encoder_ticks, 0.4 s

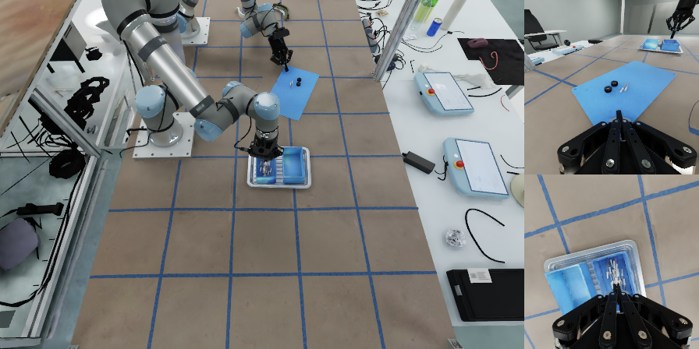R joints 52 -84 123 -130 -89 67, 440 -545 81, 0 0 -100, -96 26 0, 3. L joints -90 -131 -125 19 41 50, 554 42 16, 36 -75 -56, -90 -43 0, 0. Camera 419 -1112 993, 0 48 -88, 100 -1 0
2636,1092,3444,574,1037,2808,3,1025,557,625,2260,2516,2614,0

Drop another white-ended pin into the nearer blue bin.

2634,1103,3455,552,1037,2807,0,1025,557,625,2260,2516,2614,0
